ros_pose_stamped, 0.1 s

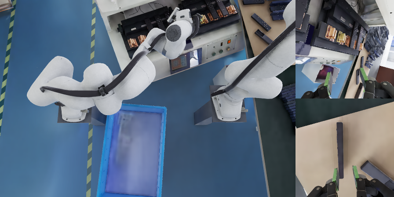R 316 -873 78, 1 -1 -100, -4 100 -1, 33. L 357 -254 230, 56 -47 -69, 53 -44 73, 61. Camera -307 12 1258, 23 1 -97, 0 -100 -1
right_pose: {position: {x: 0.3157, y: -0.8728, z: 0.0785}, orientation: {x: -0.018, y: 1.000, z: -0.004, w: 0.006}}
right_gripper: {position: 0.0335}
left_pose: {position: {x: 0.3572, y: -0.2539, z: 0.2299}, orientation: {x: 0.832, y: 0.388, z: 0.167, w: 0.360}}
left_gripper: {position: 0.0615}

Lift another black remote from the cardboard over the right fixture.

right_pose: {position: {x: 0.3037, y: -0.8813, z: 0.0771}, orientation: {x: 0.026, y: 1.000, z: -0.002, w: 0.001}}
right_gripper: {position: 0.0340}
left_pose: {position: {x: 0.3573, y: -0.2539, z: 0.2299}, orientation: {x: 0.832, y: 0.388, z: 0.167, w: 0.359}}
left_gripper: {position: 0.0619}
